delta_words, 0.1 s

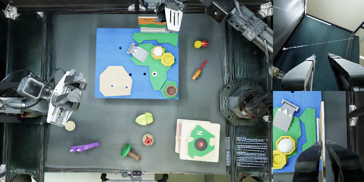R 62 662 297, -48 88 2, 2 -1 100, 4. L -137 417 33, 53 -81 24, -18 -39 -90, 19. Camera 861, -2 100 5, 100 2 0

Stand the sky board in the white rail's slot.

R down 4 near 2 tipaway 0 close 4 L right 0 tipaway 0 open 1
